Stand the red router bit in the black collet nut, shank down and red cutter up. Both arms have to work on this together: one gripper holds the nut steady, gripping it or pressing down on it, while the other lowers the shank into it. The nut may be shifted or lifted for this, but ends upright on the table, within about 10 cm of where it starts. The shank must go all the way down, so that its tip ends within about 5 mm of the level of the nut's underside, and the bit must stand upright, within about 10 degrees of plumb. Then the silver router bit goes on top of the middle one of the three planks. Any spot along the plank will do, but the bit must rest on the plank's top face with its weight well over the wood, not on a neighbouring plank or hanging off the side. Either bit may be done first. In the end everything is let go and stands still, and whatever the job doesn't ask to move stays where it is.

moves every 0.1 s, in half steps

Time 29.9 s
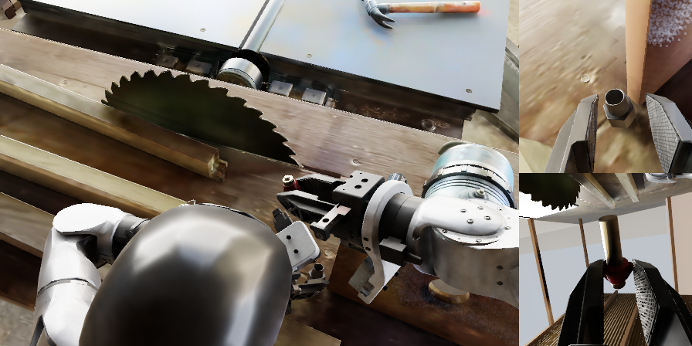C553 R507600319428541556435486426019e566598266 L524660327576556534541500409033e447638328

L499524492497502505500
L496524489496504506500
L494522489496504506500
L494522489494504506500
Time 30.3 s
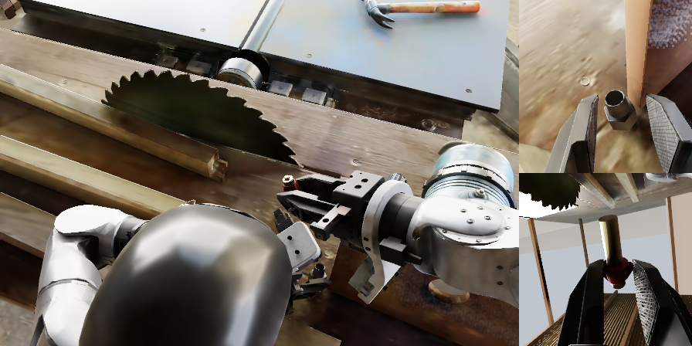C553 R507600319428541556435486426019e566598266 L525660327576555534541500409033e447638328

L494522487494504508500
L492522488494504508500
L492522488494504508500
L494522487494504508500
L494522487494504508500
L492522488496504508500
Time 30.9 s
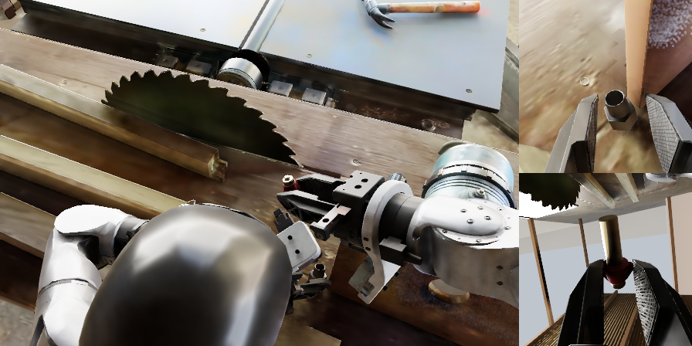C553 R507600319428541556435486426019e566598266 L525660327576555534541500409033e447638328

L492522488496504506500
L494520487496504506500
L493522490494502508500
L493522490494502508500
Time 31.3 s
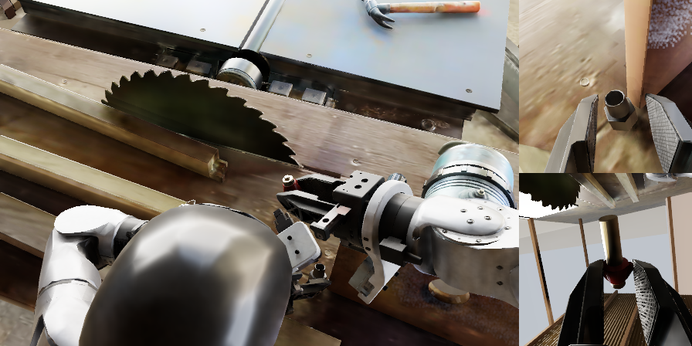C553 R507600319428541556435486426019e566598266 L525660327577554534541500409033e447638328

L492522488494504508500
L492522488494504508500
L492522488494504508500
L495512491494504508500
L496502495496504508500
